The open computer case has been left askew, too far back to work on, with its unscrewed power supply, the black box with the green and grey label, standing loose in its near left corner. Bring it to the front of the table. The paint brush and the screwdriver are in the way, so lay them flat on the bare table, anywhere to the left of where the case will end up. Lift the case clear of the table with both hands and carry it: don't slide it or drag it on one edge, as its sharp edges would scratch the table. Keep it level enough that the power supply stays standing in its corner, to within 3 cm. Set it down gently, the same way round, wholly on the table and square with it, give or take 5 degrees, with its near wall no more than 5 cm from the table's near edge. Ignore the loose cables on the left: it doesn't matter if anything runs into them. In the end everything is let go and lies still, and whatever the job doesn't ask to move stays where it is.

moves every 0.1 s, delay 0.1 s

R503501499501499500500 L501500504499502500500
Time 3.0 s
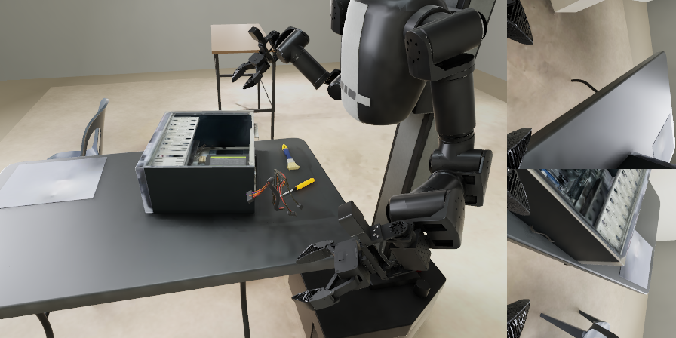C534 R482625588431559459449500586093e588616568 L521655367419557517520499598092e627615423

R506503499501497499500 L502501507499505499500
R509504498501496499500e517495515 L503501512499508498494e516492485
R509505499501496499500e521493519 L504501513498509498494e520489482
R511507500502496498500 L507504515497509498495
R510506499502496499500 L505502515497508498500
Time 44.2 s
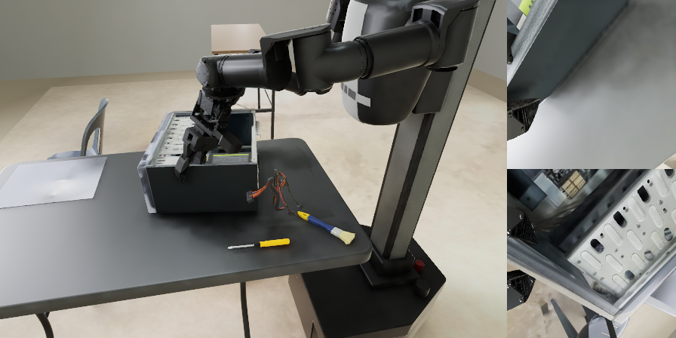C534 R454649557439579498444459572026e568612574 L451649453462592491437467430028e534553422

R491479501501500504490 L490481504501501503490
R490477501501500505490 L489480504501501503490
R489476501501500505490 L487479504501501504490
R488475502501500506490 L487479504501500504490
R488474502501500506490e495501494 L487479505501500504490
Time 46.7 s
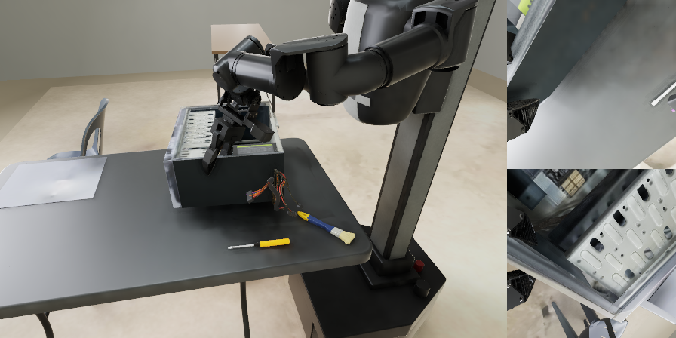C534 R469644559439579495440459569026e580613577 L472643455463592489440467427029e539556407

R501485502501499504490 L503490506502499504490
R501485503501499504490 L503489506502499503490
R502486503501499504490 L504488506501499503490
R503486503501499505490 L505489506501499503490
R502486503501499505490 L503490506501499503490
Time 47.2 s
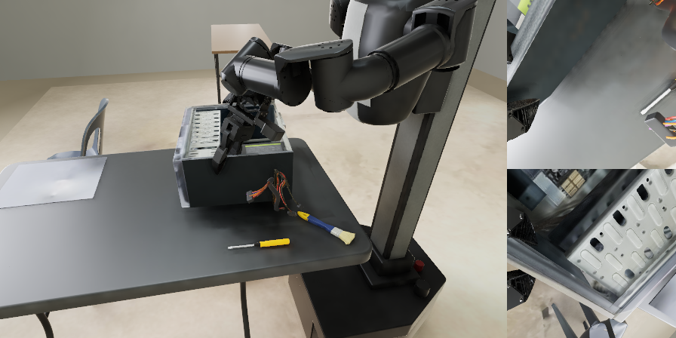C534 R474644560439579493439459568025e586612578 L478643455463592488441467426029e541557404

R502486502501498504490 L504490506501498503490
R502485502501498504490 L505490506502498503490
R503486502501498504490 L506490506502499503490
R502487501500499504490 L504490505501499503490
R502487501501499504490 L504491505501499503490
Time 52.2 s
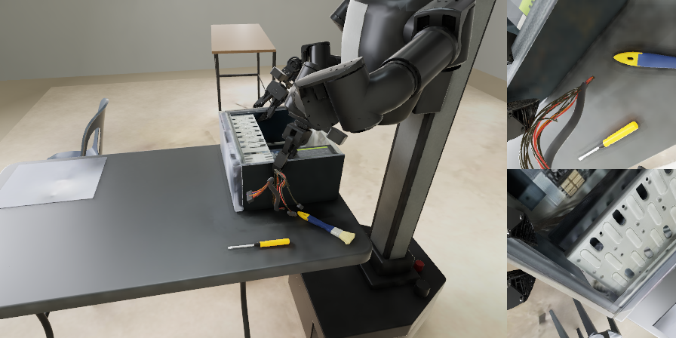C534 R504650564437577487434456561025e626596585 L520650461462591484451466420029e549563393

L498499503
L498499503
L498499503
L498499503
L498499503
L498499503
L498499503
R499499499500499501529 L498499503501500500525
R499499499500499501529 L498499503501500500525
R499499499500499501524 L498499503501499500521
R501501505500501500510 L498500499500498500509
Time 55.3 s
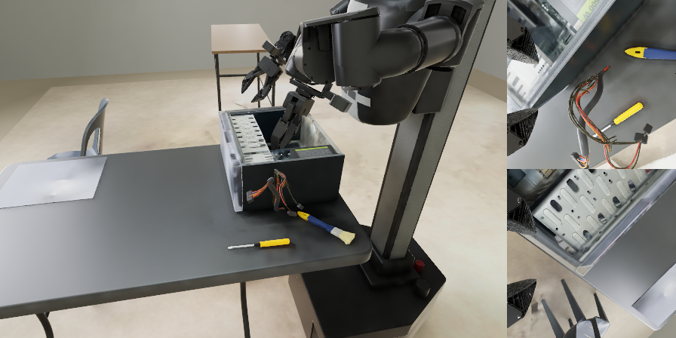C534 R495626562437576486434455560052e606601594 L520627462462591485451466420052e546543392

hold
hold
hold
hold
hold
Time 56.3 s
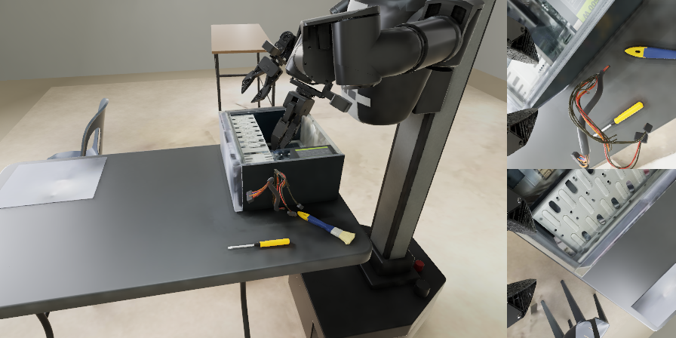C534 R495626562437576486433456560052e606601593 L520627462462591485451466420052e546542392

hold
hold
hold
hold
hold
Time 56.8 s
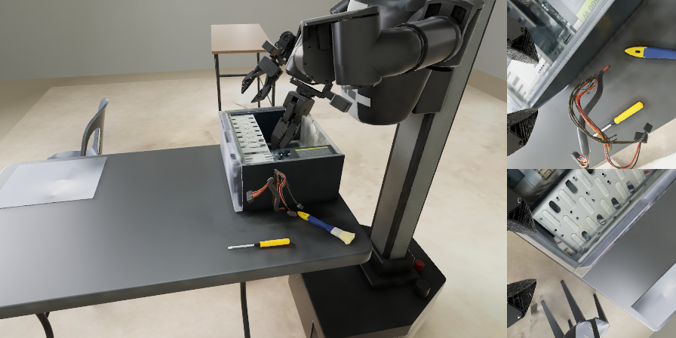C534 R495626562437576486434456560052e606601593 L520627462462591485451466420052e546542392

done
